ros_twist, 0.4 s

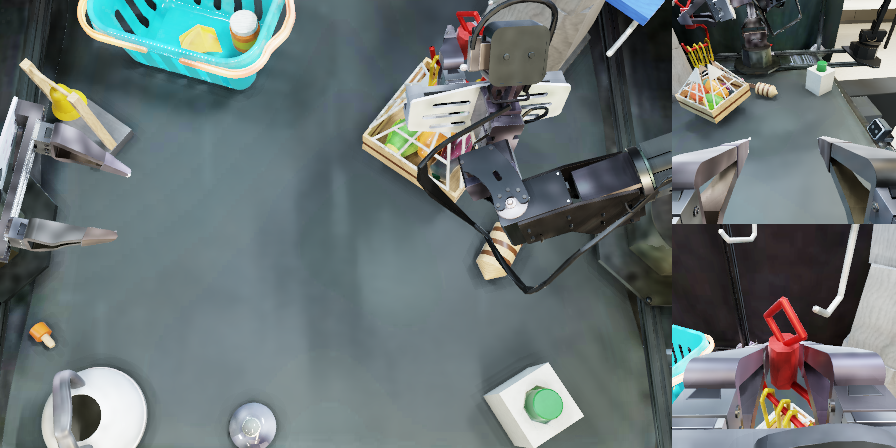R 127 -149 278, 97 11 -22, 10 -99 -2, 18. L -35 204 251, -12 -93 -34, -99 13 0, 57. Camera -242 -14 848, 29 0 -96, 0 -100 0

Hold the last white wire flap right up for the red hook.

right_twist: {linear: {x: 0.002, y: 0.000, z: -0.002}, angular: {x: -0.01, y: 0.00, z: -0.01}}
right_gripper: {position: 0.000}
left_twist: {linear: {x: 0.000, y: 0.000, z: 0.001}, angular: {x: 0.00, y: 0.00, z: 0.00}}
left_gripper: {position: 0.058}
